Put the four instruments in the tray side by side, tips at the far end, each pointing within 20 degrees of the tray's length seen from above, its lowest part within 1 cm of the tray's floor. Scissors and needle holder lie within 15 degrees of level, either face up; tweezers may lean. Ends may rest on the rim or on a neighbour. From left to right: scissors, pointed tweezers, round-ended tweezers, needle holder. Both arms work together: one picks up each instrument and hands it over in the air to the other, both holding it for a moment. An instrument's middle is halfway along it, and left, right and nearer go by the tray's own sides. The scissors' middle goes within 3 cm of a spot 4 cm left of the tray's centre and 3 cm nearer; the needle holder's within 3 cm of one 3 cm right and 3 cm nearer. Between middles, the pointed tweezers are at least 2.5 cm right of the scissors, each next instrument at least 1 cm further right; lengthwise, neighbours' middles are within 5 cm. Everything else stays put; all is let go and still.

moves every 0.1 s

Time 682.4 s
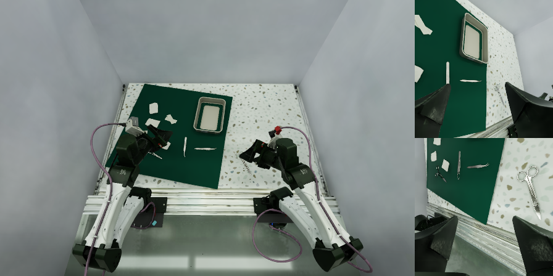C561 R545697333447558562577563506086 L455681353537528589571430493086

R503507503496496494468
R505514506493492488468
R507521508490488483476
R506518508490484481500
R505514506492482481500
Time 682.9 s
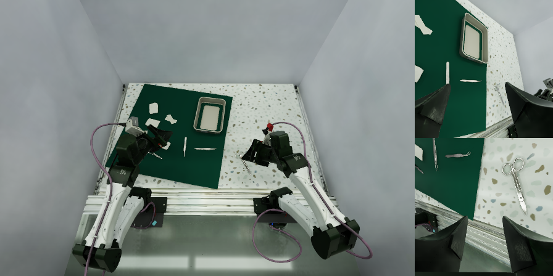C561 R547706335454575547586551504055 L455681353537528589571430493086

R505512506493481482500
R506513506493482481500
R507515505493482480500
R507515504492482480500
R507514504493482480500
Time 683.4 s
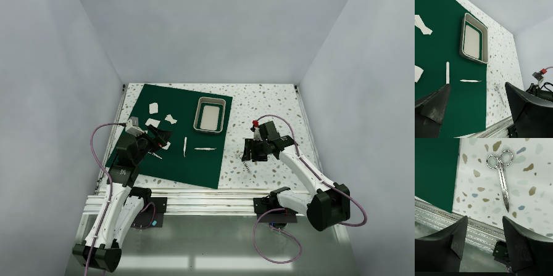C561 R548715337466590526594531515055 L455681353537528589571430493086

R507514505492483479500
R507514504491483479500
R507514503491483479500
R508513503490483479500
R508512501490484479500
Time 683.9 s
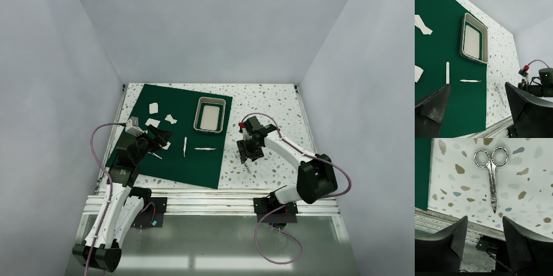C561 R549723339485599507595512530055 L455681353537528589571430493086

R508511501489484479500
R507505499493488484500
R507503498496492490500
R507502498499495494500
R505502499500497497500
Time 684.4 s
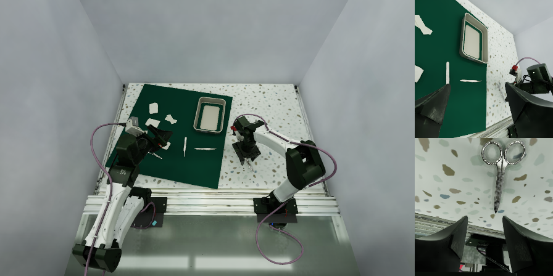C561 R550727339499600500592501540055 L455681353537528589571430493086

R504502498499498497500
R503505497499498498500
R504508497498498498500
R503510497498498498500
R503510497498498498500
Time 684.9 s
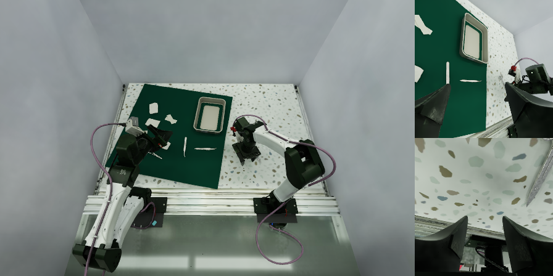C561 R551729339500600499592501540055 L455681353537528589571430493086

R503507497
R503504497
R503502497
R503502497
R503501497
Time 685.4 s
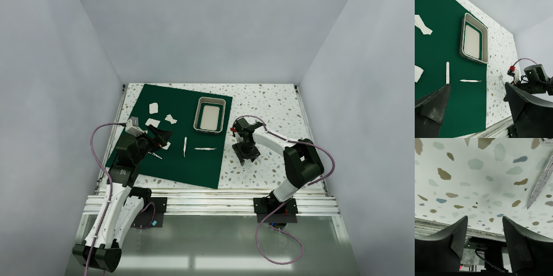C561 R551730339500600499592500540055 L455681353537528589571430493086

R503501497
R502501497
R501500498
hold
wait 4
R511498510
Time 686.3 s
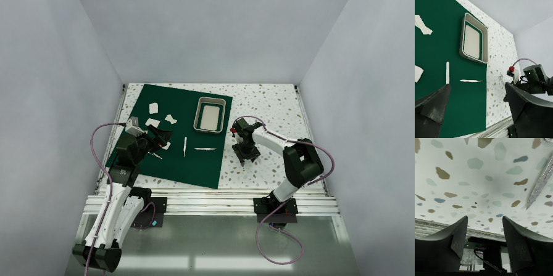C561 R551731339501600499591500542055 L455681353537528589571430493086

R521496520
R526494526
R526492531
R520491529503498501500
R517492525502497501500
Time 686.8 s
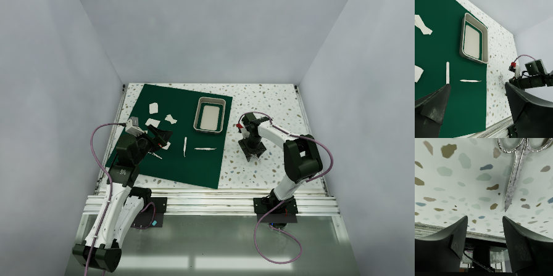C561 R560731346502600497591500541055 L455681353537528589571430493086

R515494520502498501500
R512494518
R509496515
R507497515
R506499514
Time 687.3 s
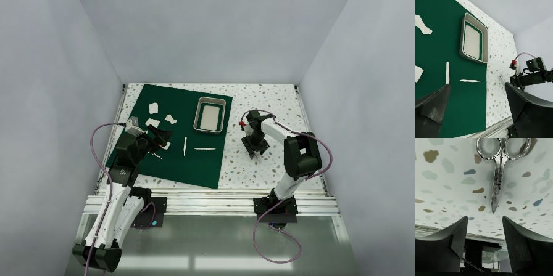C561 R564731349502600496591500542055 L455681353537528589571430493086

R506500515
R505500516503500501500
R504499517504500501500
R502498517505500502500
R501496516505501502500
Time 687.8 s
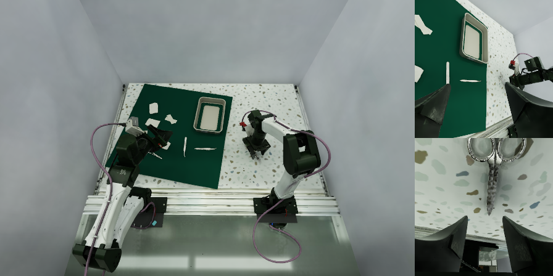C561 R566732350502600494590500543055 L455681353537528589571430493086

R500495515505501502500
R499495514505501502500
R499495514505501502500
R499496514505501502500
R499496513504501502500
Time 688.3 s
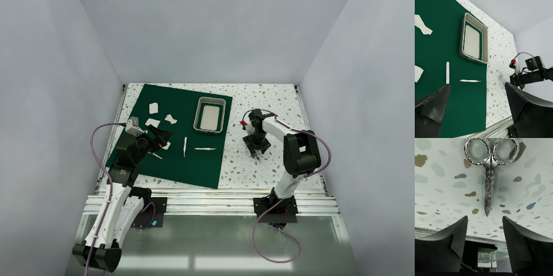C561 R566732352502600496590500543055 L455681353537528589571430493086

R499498509503501501500
R499499504
hold
hold
hold
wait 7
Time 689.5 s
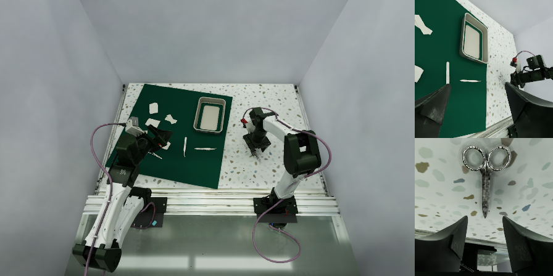C561 R566731354501600499590500543055 L455681353537528589571430493086

R500509500499501500481
R500517501499502500481
R500522501499502500485
R500524499
R500520498500502500493
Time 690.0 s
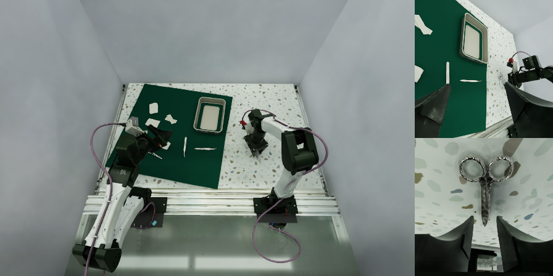C561 R566737354501600497591500543035 L455681353537528589571430493086

R500516499501502500493
R500512499501502500495
R500509499
R500507498
R500508498
R500508498
R501508498
R500509498
R500509498
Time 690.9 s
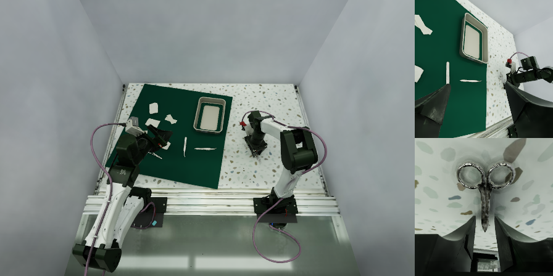C561 R566739354501600498591499542029 L455681353537528589571430493086

R500509498
R501509498
R501509498500501500471
R501509498500501500471
R500509497499501501480
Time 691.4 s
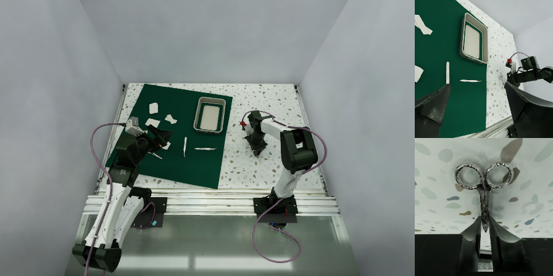C561 R566739355502600499591498542012 L455681353537528589571430493086

R499509497499501501489
R499509497499501501489
R499509497499501501489
R499498497 L506501505494503498468
R499487497 L512503509489506496468
R496475498506497503490 L518504514483509494476
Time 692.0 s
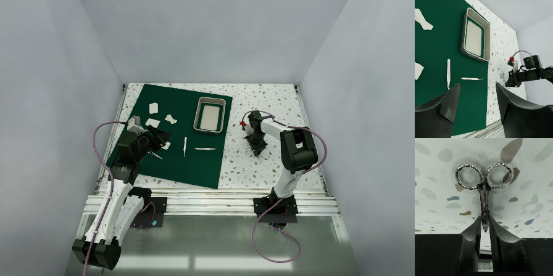C561 R566739355502600499591498542012 L456685354538535586571430497055

R492463499513493505490 L522497515482511492500
R484453503520489507490 L524490513484512490500
R478448506525486509490 L525488511485512489500
R469453509525484509490 L525489510484512489500
R467461509524484508490 L526488510483512489500
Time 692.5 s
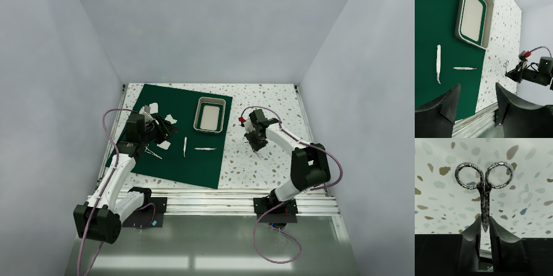C561 R561725356494597521586494550012 L464688361551551569565425508054

R465465511524484508490 L526489510483512489500
R463466512525485508490 L526491509482513488500
R462465515527485508490 L525492507481513488500
R461464517528485509490 L525492506481513488500
R461465519529486509490 L525491505481513489500
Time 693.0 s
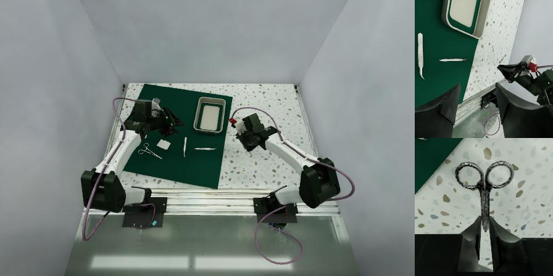C561 R547718357479588542577488563012 L471690368563560549559422519054

R462465520530486509490 L525491504481513489500
R462465521531487509490 L525490504480513488500
R461463522532487509490 L525491503479513488500
R461462523533487510490 L526491500478513488500
R461460524534487510490 L526491498478514488500
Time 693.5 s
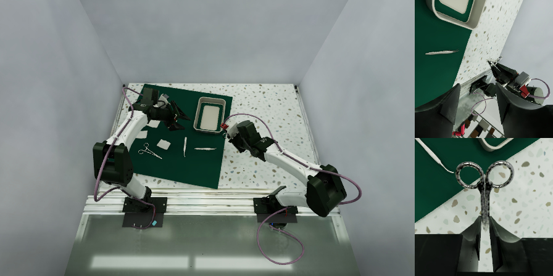C561 R534714360464572559566476571012 L478692374573562528554422531054

R462459524534487511490 L526490496478514488500
R462456524534487512490 L526490495478515488500
R462454523535487513490 L524490494478515488500
R462453522535486513490 L524489493478515488500
R462454520535486513490 L523488492478515487500
